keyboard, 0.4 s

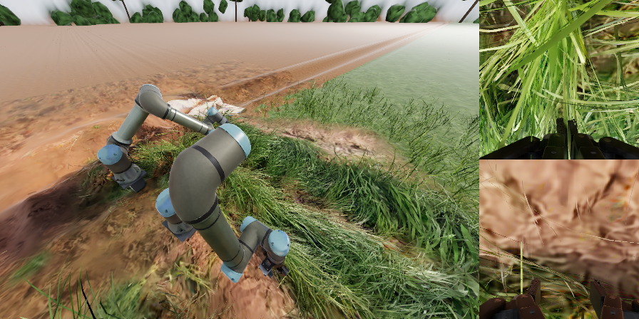R 165 874 118, 8 99 -9, -66 12 74, 55. L -38 747 1065, 58 79 18, -52 19 83, 6. Camera 969, 0 71 70, 100 0 0

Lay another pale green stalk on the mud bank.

L> d3 r23 w8 x6
